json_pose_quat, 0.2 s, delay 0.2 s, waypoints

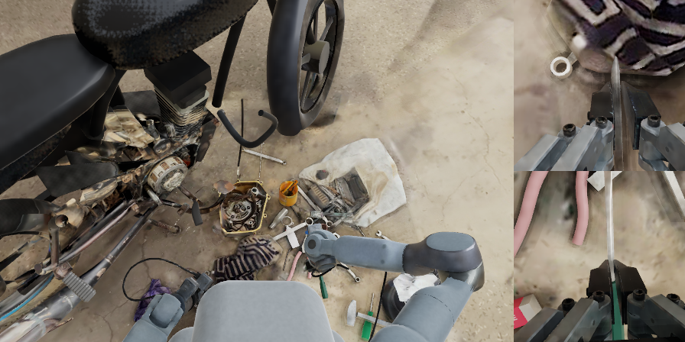R 359 -229 89, 2 -14 -99, 14 -98 14, 5. L 328 144 19, 44 -36 -82, -64 -77 0, 9. Camera -12 13 1475, 48 -2 -88, -1 -100 2
{"right": {"position": [0.359, -0.229, 0.089], "rotation": [0.071, 0.995, 0.070, 0.007], "gripper": 0.005}, "left": {"position": [0.328, 0.144, 0.019], "rotation": [0.102, 0.898, -0.325, 0.279], "gripper": 0.009}}

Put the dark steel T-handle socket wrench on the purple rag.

{"right": {"position": [0.365, -0.202, 0.090], "rotation": [0.073, 0.995, 0.070, 0.008], "gripper": 0.000}, "left": {"position": [0.327, 0.151, 0.069], "rotation": [0.102, 0.897, -0.325, 0.283], "gripper": 0.000}}
